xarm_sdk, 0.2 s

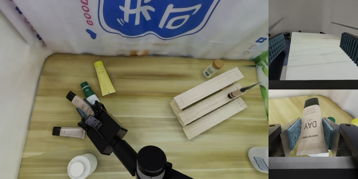R 576 112 73, 68 55 -49, 71 -67 23, 34. L 296 500 473, 27 2 -96, 96 0 27, 84. Camera 427 -28 665, 32 -8 -94, -11 -99 5
right.set_servo_cartesian([576.3, 112.4, 72.6, 154.9, -57.0, 68.0])
right.set_gripper_position(347)
left.set_servo_cartesian([295.7, 500.1, 473.5, 164.3, -1.1, 90.4])
left.set_gripper_position(850)

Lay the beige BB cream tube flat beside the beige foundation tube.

right.set_servo_cartesian([579.0, 158.2, 48.4, 172.8, -57.1, 48.9])
right.set_gripper_position(318)
left.set_servo_cartesian([295.6, 500.1, 473.2, 164.4, -1.1, 90.4])
